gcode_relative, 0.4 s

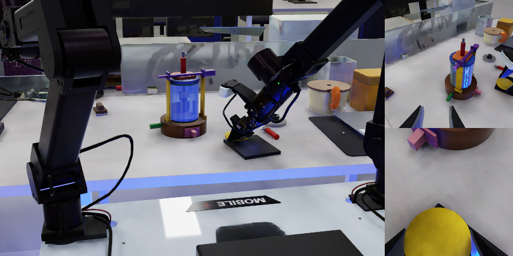R 293 -87 27, 42 44 -79, 73 -68 1, 58. L 287 241 248, 66 -72 -20, -74 -67 0, 24. Camera -726 238 437, 92 -19 -35, -20 -98 1

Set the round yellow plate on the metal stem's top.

T1 G91 G1 X29.3 Y22.1 Z71.7 A-0.2 B0.3 C-0.6 S17.1
T2 G91 G1 X0.0 Y0.0 Z0.0 A0.0 B0.0 C0.0 S24.9
